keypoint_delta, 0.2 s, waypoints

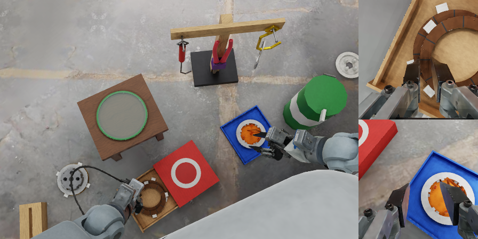R 239 1093 201, -59 77 25, 40 0 92, 39. L -137 1177 41, 17 94 30, 87 0 -49, 13. Camera 1200, 0 97 24, 100 0 0

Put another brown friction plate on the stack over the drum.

R500500500498500496502500504 L500491499488501507511500494
